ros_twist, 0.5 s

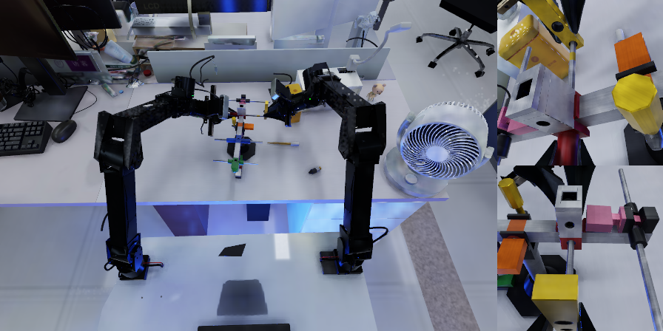R 464 -97 143, 8 88 -47, 99 -10 -2, 16. L 473 20 132, 18 -88 -44, -84 9 -53, 13. Camera -195 -25 835, 54 0 -84, -3 -100 -1

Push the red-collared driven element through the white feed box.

right_twist: {linear: {x: 0.001, y: 0.020, z: 0.001}, angular: {x: 0.00, y: 0.00, z: 0.00}}
right_gripper: {position: 0.000}
left_twist: {linear: {x: 0.000, y: 0.000, z: -0.001}, angular: {x: 0.01, y: 0.00, z: -0.01}}
left_gripper: {position: 0.000}
